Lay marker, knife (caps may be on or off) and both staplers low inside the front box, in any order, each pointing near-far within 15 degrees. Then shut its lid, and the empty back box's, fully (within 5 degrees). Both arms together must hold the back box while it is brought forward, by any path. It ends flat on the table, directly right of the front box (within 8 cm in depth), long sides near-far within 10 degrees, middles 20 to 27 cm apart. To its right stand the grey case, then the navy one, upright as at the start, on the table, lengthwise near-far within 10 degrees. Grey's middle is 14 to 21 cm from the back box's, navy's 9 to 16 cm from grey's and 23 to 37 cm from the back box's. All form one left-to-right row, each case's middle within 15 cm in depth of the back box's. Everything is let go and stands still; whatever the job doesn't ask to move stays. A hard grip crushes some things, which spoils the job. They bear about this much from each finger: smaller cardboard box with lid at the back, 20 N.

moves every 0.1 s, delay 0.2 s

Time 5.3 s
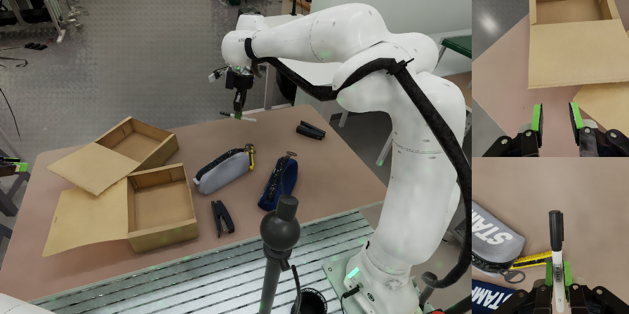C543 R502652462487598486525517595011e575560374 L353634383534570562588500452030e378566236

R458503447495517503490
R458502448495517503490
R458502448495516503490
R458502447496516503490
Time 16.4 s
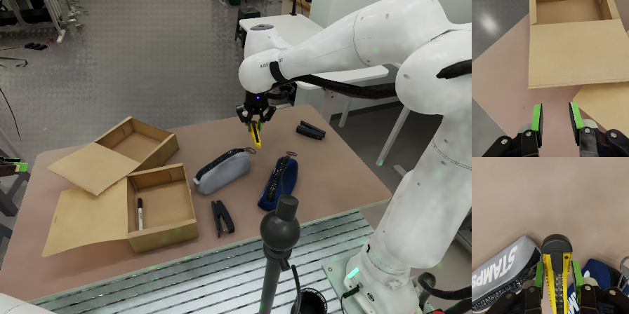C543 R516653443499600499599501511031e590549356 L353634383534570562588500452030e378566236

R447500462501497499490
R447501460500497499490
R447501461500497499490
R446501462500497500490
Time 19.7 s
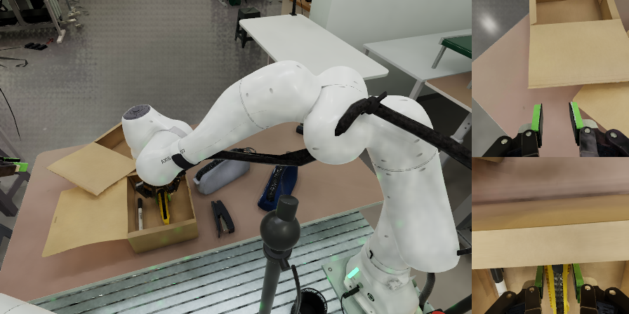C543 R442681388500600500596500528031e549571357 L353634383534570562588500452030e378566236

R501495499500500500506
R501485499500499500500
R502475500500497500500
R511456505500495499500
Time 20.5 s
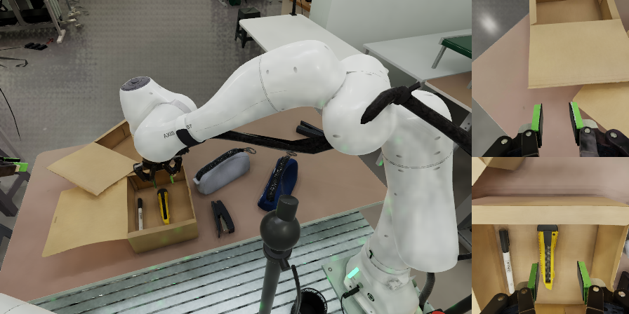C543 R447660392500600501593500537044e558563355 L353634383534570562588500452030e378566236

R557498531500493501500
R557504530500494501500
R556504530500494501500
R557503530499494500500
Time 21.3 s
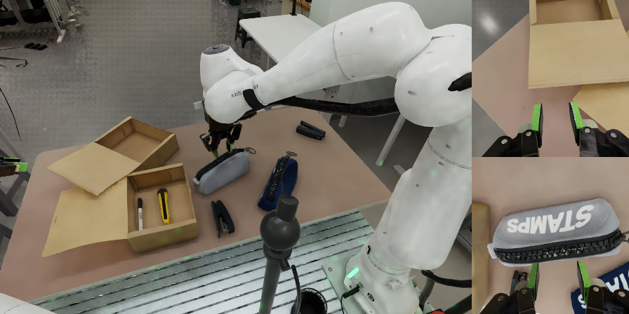C543 R494656419501600500584499554044e585550353 L353634383534570562588500452030e378566236

R556503531500494501500
R557503531500494500500
R557504532500494500500
R555503532500493500500
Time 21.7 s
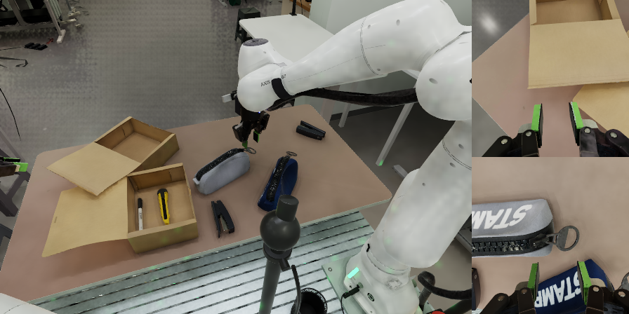C543 R518657432500600500579500562044e595548351 L353634383534570562588500452030e378566236

R556503532500493501500
R557503532500494500500
R556503531500494500500
R555503532500494500500
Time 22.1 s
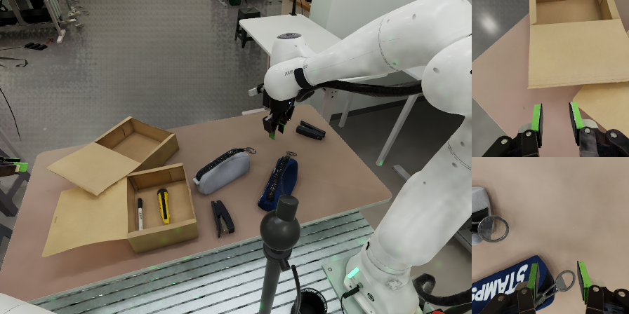C543 R542658446500600500573500569044e600547352 L353634383534570562588500452030e378566236

R555503533500494500500
R556504534500493500500
R555503533500493501500
R548503530500495501500
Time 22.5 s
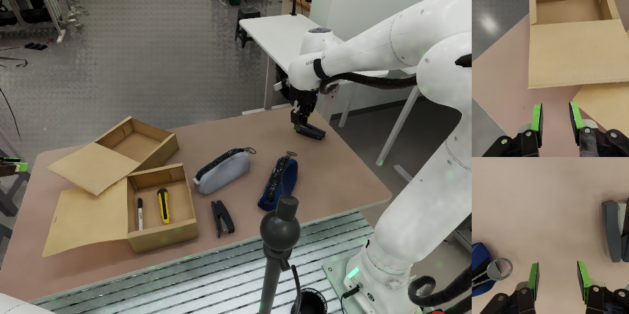C543 R566659459501600500566499575044e602548355 L353634383534570562588500452030e378566236

R542503527500496501500
R526502517499496500500
R515501511
R504500504
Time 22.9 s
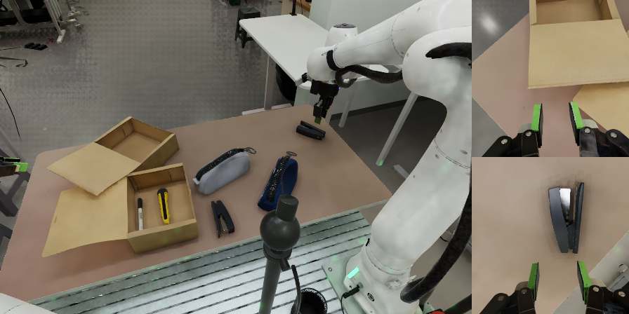C543 R586660471500600500560499580044e601549360 L353634383534570562588500452030e378566236

hold
hold
hold
hold
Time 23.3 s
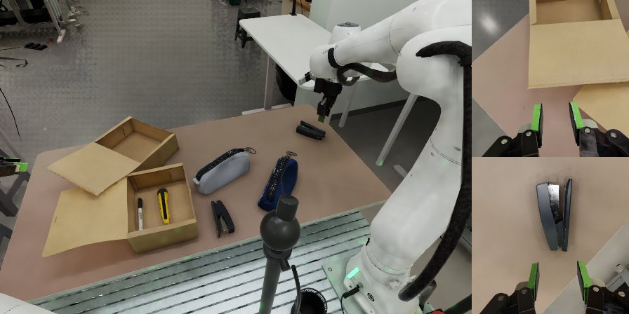C543 R589660473501600500559500580044e600549362 L353634383534570562588500452030e378566236

hold
hold
R496505502500499500524
R493511505500499500524
R487523510500499500520
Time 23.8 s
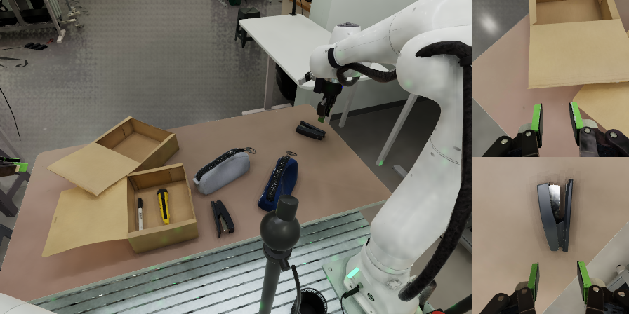C543 R588660473500600500559500581046e600550363 L353634383534570562588500452030e378566236

R483530513501499500511
R487531510
R494528505
R500521501
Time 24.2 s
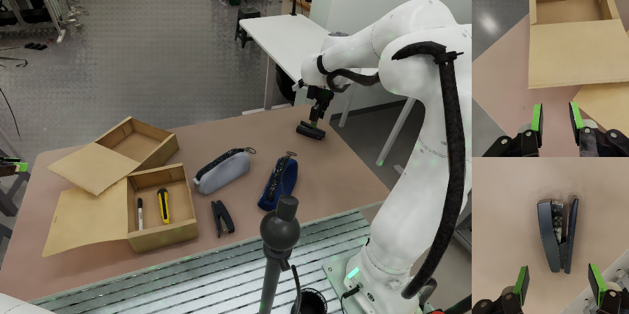C543 R583670476501600500558500581068e595552369 L353634383534570562588500452030e378566236

R500518500
R499511500
R499507500
R500502501
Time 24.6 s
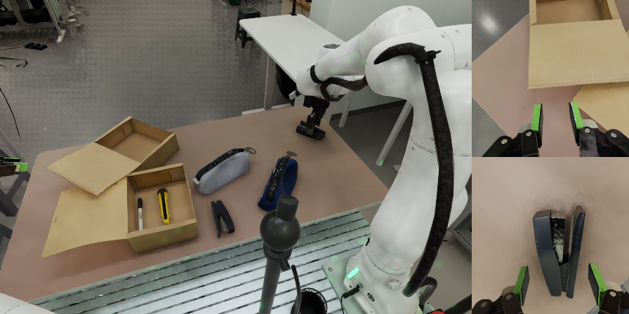C543 R583679477501600500558500581068e592555373 L353634383534570562588500452030e378566236

hold
hold
hold
R500500500500499500460
R500500500500499500460
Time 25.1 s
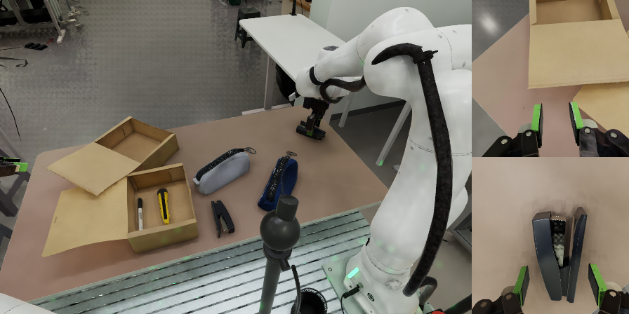C543 R583680477500600500558500581068e591555374 L353634383534570562588500452030e378566236

R500500500500500500460
R500500500500500500460
R500500500500500500460
R500501499499500500463
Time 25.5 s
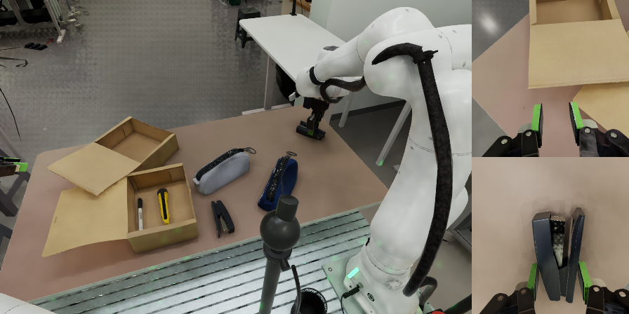C543 R583680477500600500558500582041e592555374 L353634383534570562588500452030e378566236

R500501499499500500463
R500501499499500500463
R499489499500501500490
R499477498500502501490
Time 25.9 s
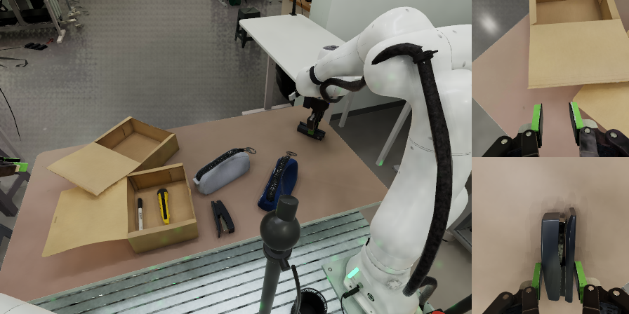C543 R583680477500600500558500582037e592555374 L353634383534570562588500452030e378566236

R492453495499505501490
R487438490499507501490
R473443480499508501490
R463457472499508502490
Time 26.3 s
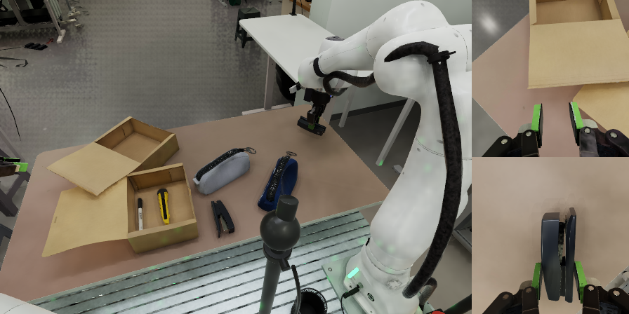C543 R580668475498600499562502579037e595552369 L353634383534570562588500452030e378566236

R454478465499507501490
R450487464499507501490
R449495462499506501490
R450496463500506501490
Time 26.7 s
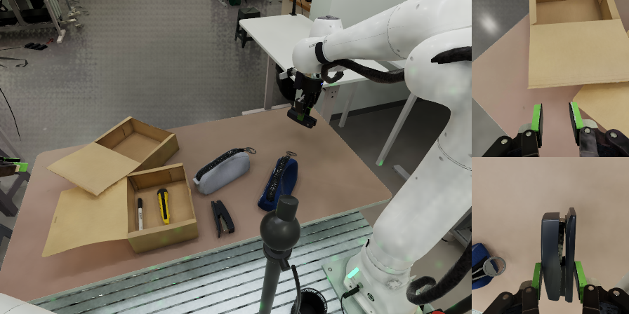C543 R563653463495600496570506571037e600548357 L353634383534570562588500452030e378566236

R449496463500507502490
R448497462500507502490
R448497463500506502490
R448497464500506502490
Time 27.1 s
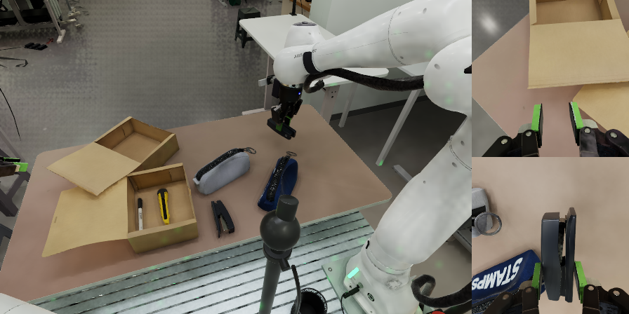C543 R542653446493600495576508565037e601547351 L353634383534570562588500452030e378566236

R448497464500506502490
R449497464500506502490
R448497464500507502490
R447497464499507502490
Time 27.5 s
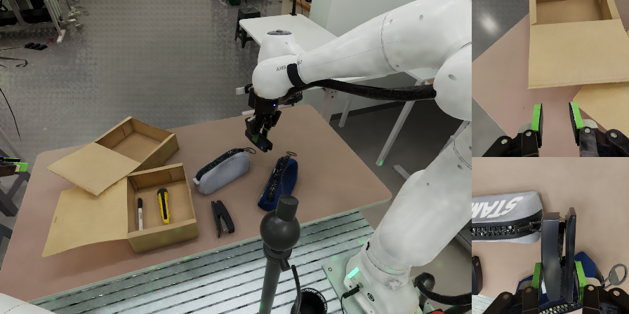C543 R520652430491599495581511558037e599547348 L353634383534570562588500452030e378566236

R446497465499506502490
R446497465499506502490
R446497464500506502490
R446496464500506502490
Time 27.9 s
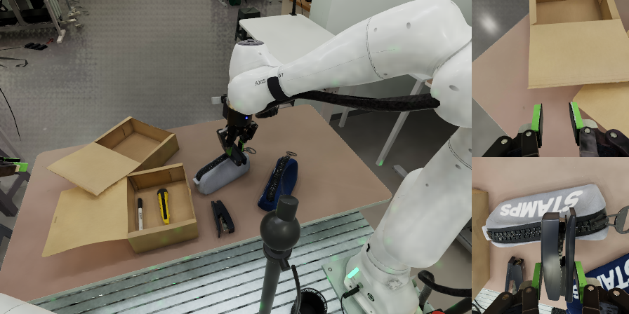C543 R498652414488599494585513551037e594547348 L353634383534570562588500452030e378566236

R446496465500507502490
R446496465499507502490
R446497465499506502490
R446496465500506502490
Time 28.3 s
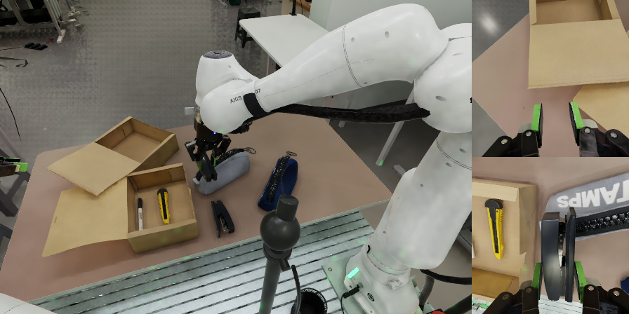C543 R476652397485599494589516543037e586549349 L353634383534570562588500452030e378566236

R446496466500506502490
R446496466500506502490
R451496470500506501490
R456496474500505501490
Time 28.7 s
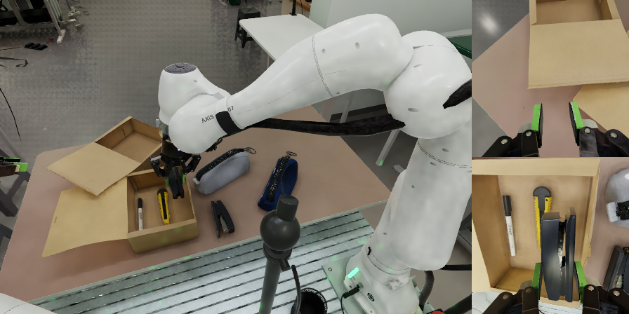C543 R454652381482598493592519535037e575553351 L353634383534570562588500452030e378566236

R471496484500504501490
R482495492
R495496500
R497495500
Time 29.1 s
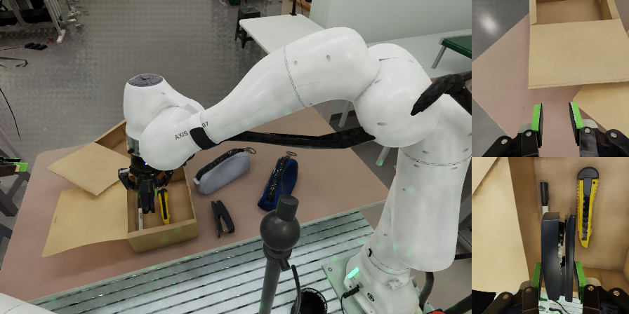C543 R439652371481598493593521529037e565557352 L353634383534570562588500452030e378566236

R499496501
R499496502
R499496502
R499496502
R500497501
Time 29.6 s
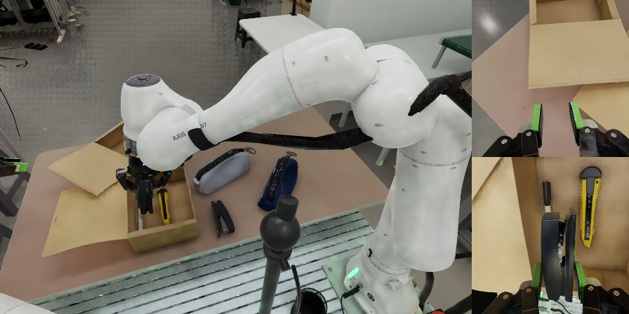C543 R438652370481598493594521529037e565558352 L353634383534570562588500452030e378566236

hold
hold
hold
hold
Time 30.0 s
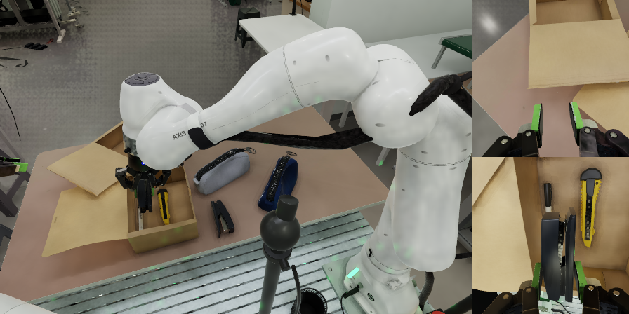C543 R438651370480598494594521528037e564558352 L353634383534570562588500452030e378566236

R499508500
R498517500
R496533500
R495543500
R496542499
R496535500
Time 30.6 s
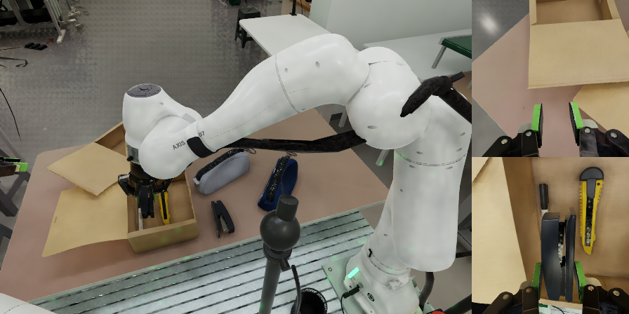C543 R438660370481598493594520528037e562560353 L353634383534570562588500452030e378566236

R497524500
R498520501
R499513500
R499508500
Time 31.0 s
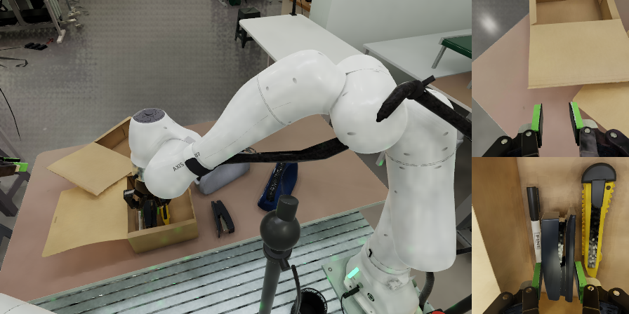C543 R437674370481598494594520528037e557563354 L353634383534570562588500452030e378566236

R499502500
hold
hold
hold
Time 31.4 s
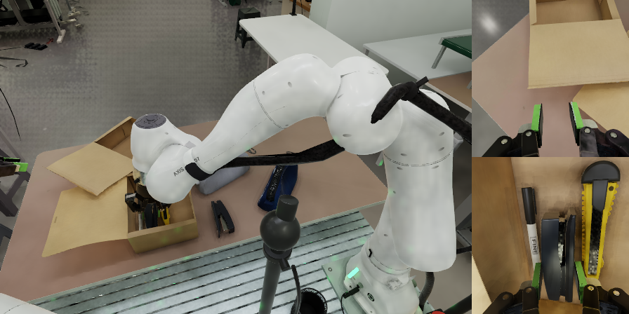C543 R437677370481598494594520528037e556564355 L353634383534570562588500452030e378566236

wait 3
R499499500500499500516
R500498500500500500516
R500496501500500500516
R502495500500500500509
R504484500500499498500
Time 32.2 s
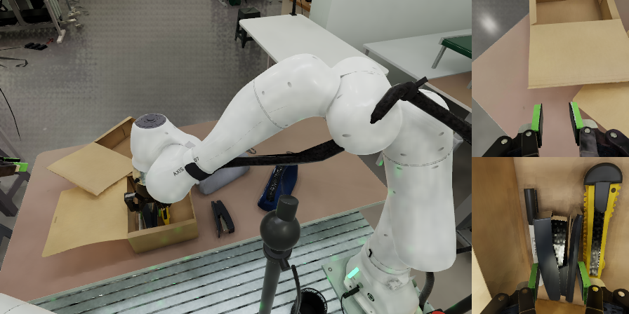C543 R436676370480598494593521529048e556564354 L353634383534570562588500452030e378566236

R507473499501499497500
R530465498501499495500
R552466497502499493500
R571477496502499493500
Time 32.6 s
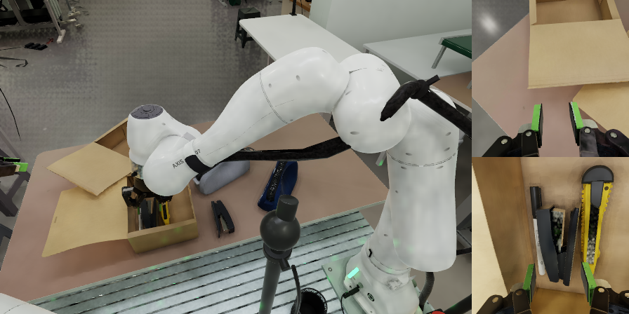C543 R438668370482598494594518530052e560561353 L353634383534570562588500452030e378566236

R572485496502499494500
R574492495502499495500
R573491495502498495500
R565492495501498495500
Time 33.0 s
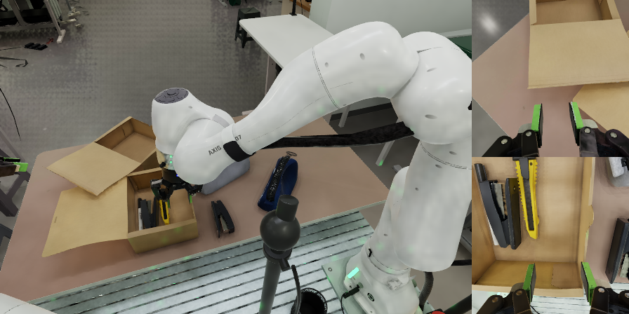C543 R465659369492600497594508532052e579551346 L353634383534570562588500452030e378566236

R557497495501499495500
R531509498501500496500
R514515499
R500511500
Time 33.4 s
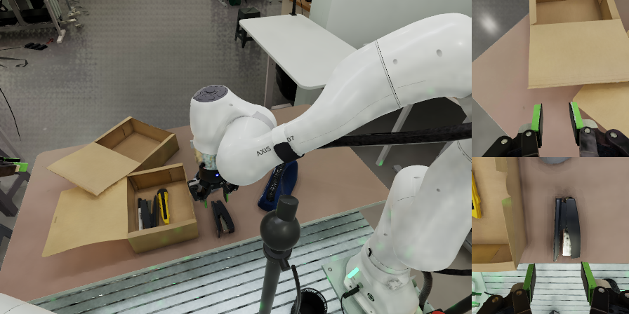C543 R490657367499600500594501534052e597546339 L353634383534570562588500452030e378566236

R500505501
hold
hold
hold
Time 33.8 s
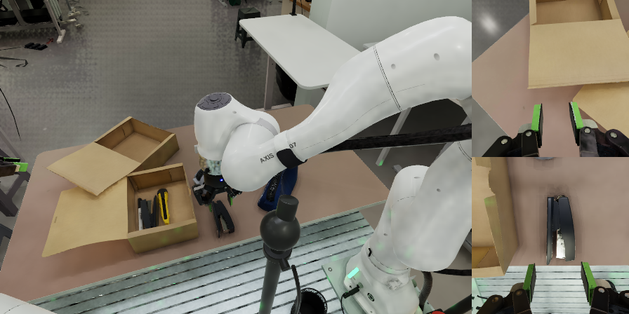C543 R491660367500600500594500534052e597546339 L353634383534570562588500452030e378566236

hold
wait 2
R500505503500499500516
R499511507500499500516
R497523514500500500512
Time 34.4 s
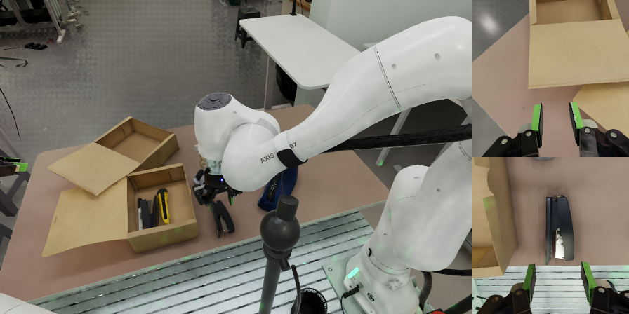C543 R491660367500600500594500534054e597546339 L353634383534570562588500452030e378566236

R495532518
R496533513
R497529506
R499520500
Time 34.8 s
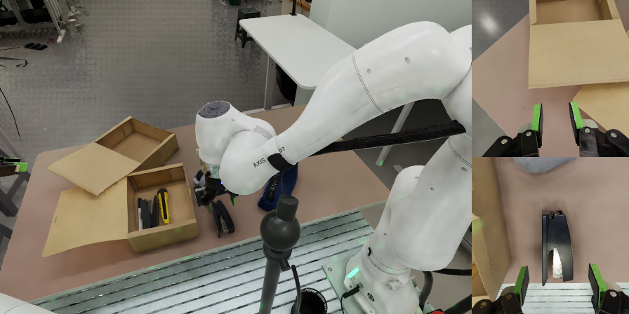C543 R491670373501600500594499533068e592547342 L353634383534570562588500452030e378566236

R499517500
R498512500
R498508500
R499503500
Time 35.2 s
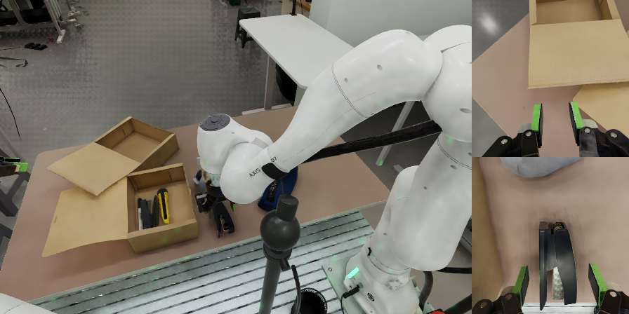C543 R491678373500600500594500534068e586548345 L353634383534570562588500452030e378566236

hold
hold
hold
R499500500500500500460
R500500500500500500460
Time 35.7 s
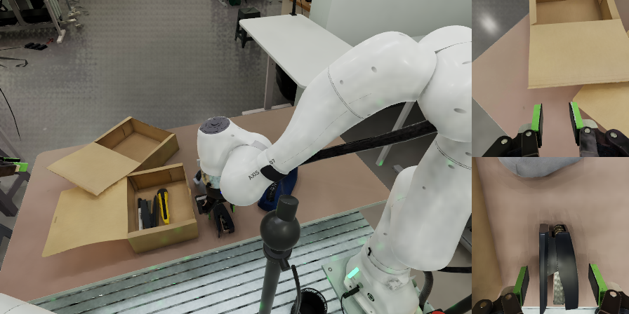C543 R490680373500600500594500534068e585549345 L353634383534570562588500452030e378566236

R500500500500500500460
R500500500500500500460
R500500500500500500460
R500501500500500500462
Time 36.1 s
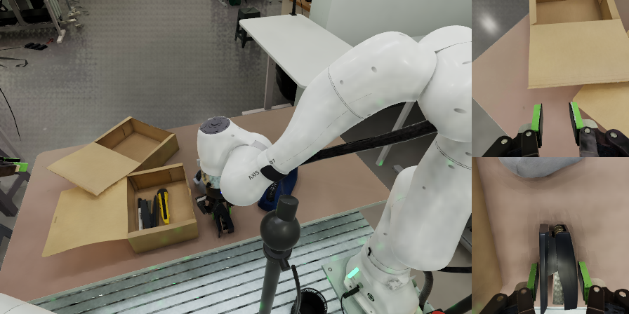C543 R490679373500600500594500534042e585549345 L353634383534570562588500452030e378566236

R500501500500500500463
R500501500500500500463
R501489500500500498490
R501476500501500497490
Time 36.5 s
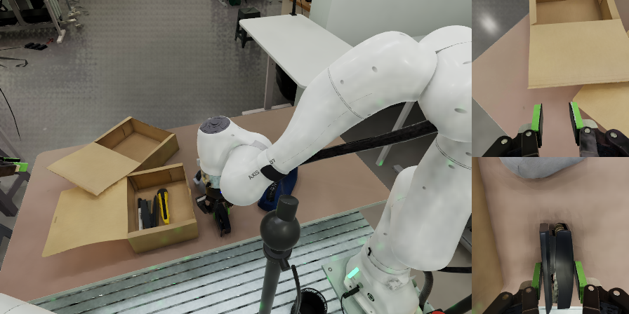C543 R490679373500600500594500534037e586549345 L353634383534570562588500452030e378566236

R494449501502501494490
R488432502503501493490
R470437504503502490490
R454450507503502490490
